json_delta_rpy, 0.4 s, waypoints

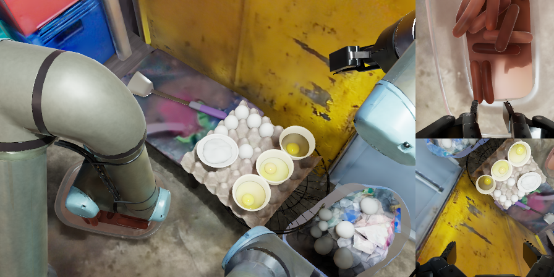R 371 -264 727, 48 -1 -88, -2 100 -2, 87. L 354 217 134, -12 -8 -99, 94 -34 -9, 36. Camera -17 16 1232, 46 -3 -89, -4 -100 1

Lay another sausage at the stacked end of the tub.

{"left": {"position": {"x": 5.2, "y": 6.7, "z": 11.0}, "rotation": {"roll": -3.1, "pitch": 0.4, "yaw": -0.5}}}
